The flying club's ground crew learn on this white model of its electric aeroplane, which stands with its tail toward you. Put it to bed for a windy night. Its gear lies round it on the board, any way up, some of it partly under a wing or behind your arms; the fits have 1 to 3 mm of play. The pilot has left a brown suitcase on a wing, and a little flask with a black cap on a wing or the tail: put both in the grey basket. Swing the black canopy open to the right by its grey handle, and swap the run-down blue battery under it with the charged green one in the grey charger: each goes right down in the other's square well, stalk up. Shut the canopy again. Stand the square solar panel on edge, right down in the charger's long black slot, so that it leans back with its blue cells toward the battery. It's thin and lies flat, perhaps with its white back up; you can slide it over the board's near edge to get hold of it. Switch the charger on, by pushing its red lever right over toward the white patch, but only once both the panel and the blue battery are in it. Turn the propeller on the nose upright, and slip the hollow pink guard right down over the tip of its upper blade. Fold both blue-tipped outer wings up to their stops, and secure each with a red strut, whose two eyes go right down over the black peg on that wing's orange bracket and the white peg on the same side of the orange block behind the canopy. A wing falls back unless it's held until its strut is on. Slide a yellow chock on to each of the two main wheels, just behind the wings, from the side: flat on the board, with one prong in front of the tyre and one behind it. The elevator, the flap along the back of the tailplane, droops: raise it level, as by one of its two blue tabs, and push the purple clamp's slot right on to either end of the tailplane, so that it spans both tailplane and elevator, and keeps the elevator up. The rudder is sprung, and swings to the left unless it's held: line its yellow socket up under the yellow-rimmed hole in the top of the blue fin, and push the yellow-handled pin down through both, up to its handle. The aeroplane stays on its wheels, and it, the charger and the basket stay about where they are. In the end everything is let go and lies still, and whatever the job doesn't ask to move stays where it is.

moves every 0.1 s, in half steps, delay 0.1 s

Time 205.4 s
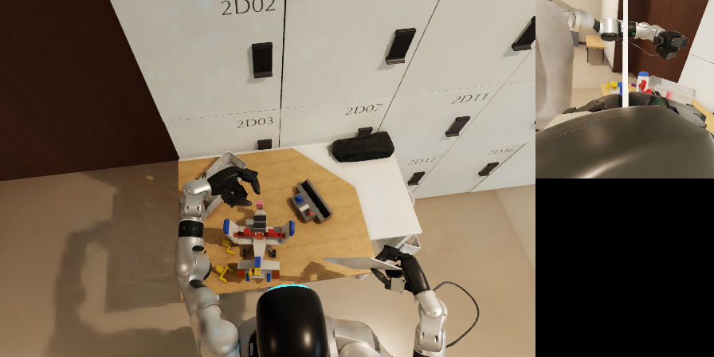C562 R560708302402510515514485598002e577714234 L488703345580500440560502580026e453702301

R519448503543496478500
R517450506543494478500
R514454511542494475500
R513456513541494477500
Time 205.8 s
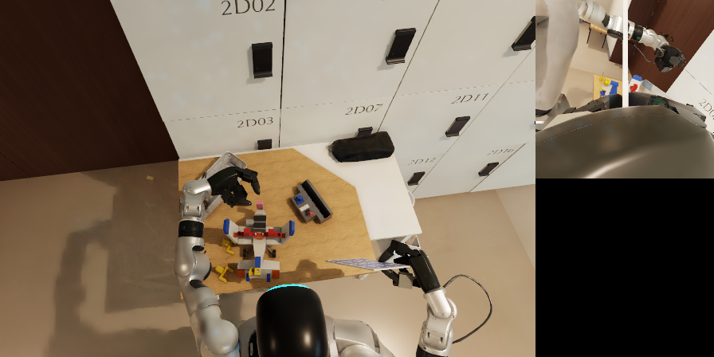C562 R562699303402518513505459591002e578716238 L488703345580500440560502580026e453702301

R511460517540494476500
R510462521540494476500
R508466524540494476500
R506468528539494477500
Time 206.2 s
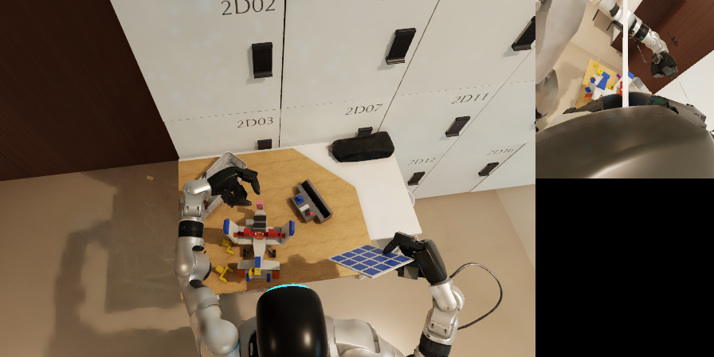C562 R562691306405528513492438578002e581717246 L488703345580500440560502580026e453702301

R505472532539494477500
R503474535538494475500
R503478540538496475500
R502478542538494475500
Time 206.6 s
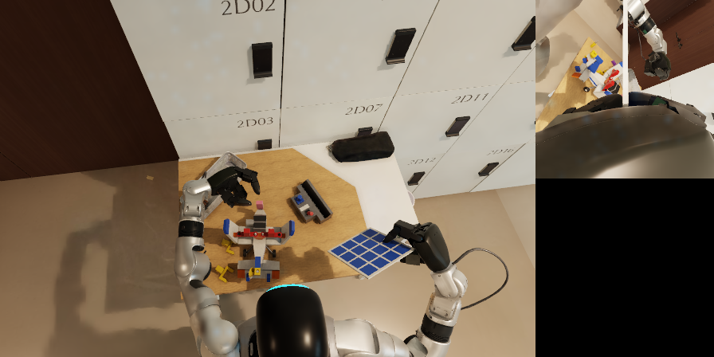C562 R562686311409538515477423560002e584717256 L488703345580500440560502580026e453702301

R499480545537494476500
R498482547537494476500
R497486548537494476500
R496486547537494476500
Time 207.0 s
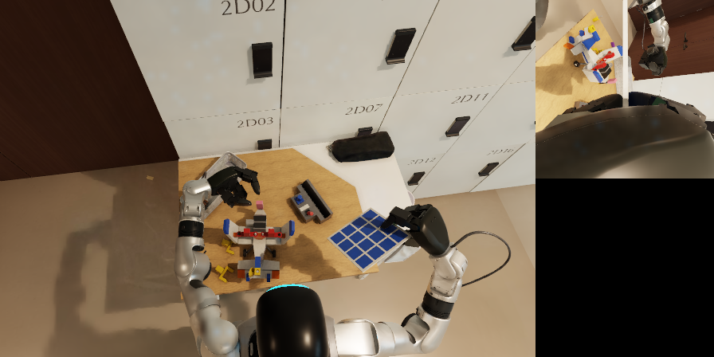C562 R561682319414547521463416539002e585714267 L488703345580500440560502580026e453702301

R492490545535492475500
R491492544535492475500
R487496539535490475500
R483500537535490475500
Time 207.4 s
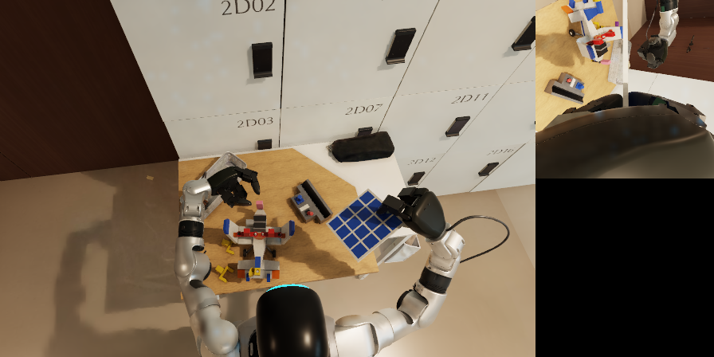C562 R558679326420554528449416515002e583710280 L488703345580500440560502580026e453702301

R478506534535490475500
R474508533535488475500
R466512526535488475500
R461514523536486478500
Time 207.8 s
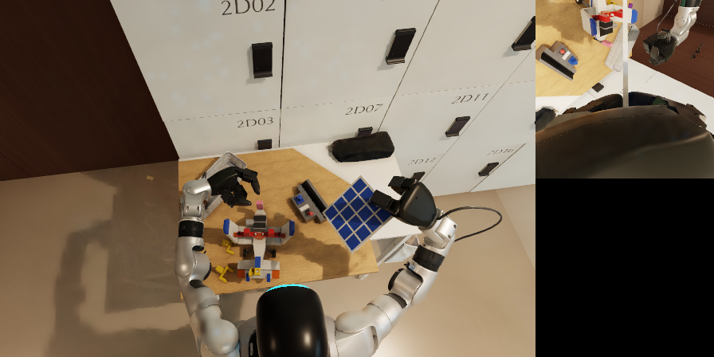C562 R554679331426558535436423492002e578706290 L488703345580500440560502580026e453702301

R452522514536484478500
R446524510537482479500
R437528497535484480500
R457516496523490486500
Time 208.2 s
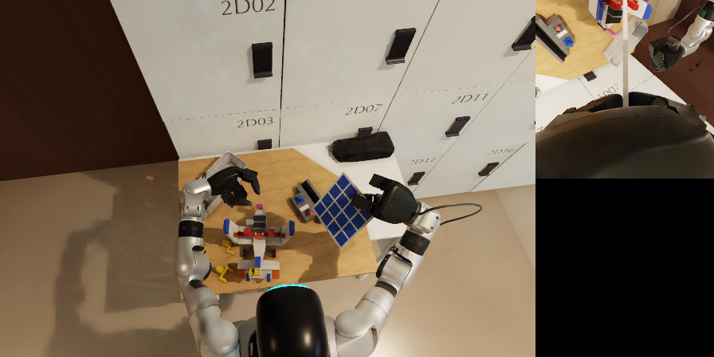C562 R545683334430559540429436470002e572705298 L488703345580500440560502580026e453702301

R478504493514496493500
R497496498506500499500
R497494498
R497496498
